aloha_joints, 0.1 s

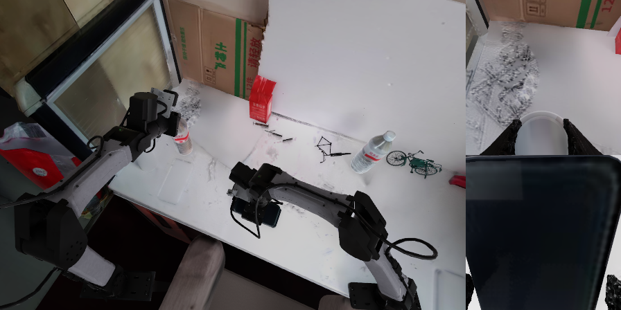R joints 56 136 111 -66 0 -14, 255 -24 25, -1 -1 -100, 94 -35 0, 93. L joints -15 99 79 -15 0 1, 493 263 219, 78 -22 -59, -28 -96 -1, 31. Camera -1 56 871, 48 1 -88, 4 -100 1
[-0.266, 1.735, 1.377, -0.267, 0.002, 0.011, 0.33, 0.974, 2.375, 1.943, -1.150, 0.001, -0.245, 0.99]

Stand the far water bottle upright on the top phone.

[-0.267, 1.732, 1.511, -0.411, 0.003, 0.010, 0.00, 0.971, 2.344, 1.980, -1.209, -0.001, -0.238, 1.00]
